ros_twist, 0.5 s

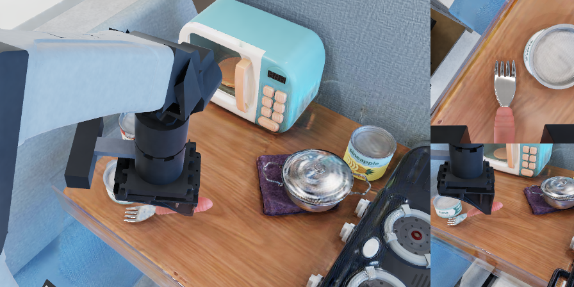R 281 48 49, -4 14 -99, 80 60 6, 19. Camera 42 -183 569, 51 40 -76, 61 -79 0

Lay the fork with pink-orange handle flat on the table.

twist: {linear: {x: -0.001, y: -0.001, z: -0.032}, angular: {x: -0.03, y: 0.08, z: 0.01}}
gripper: {position: 0.014}
